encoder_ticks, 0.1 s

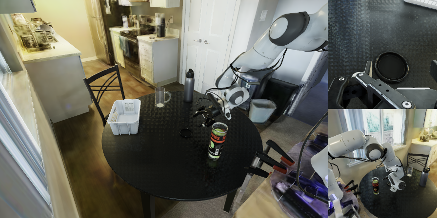R joints -30 73 13 -90 76 133 16, 621 -27 98, 41 74 -54, 91 -39 14, 87. Camera 64 635 752, 67 -50 -55, -60 -80 -1
1710,2874,2191,1025,2908,3558,2227,87

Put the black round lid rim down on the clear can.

1692,2958,2213,1099,2935,3527,2272,88
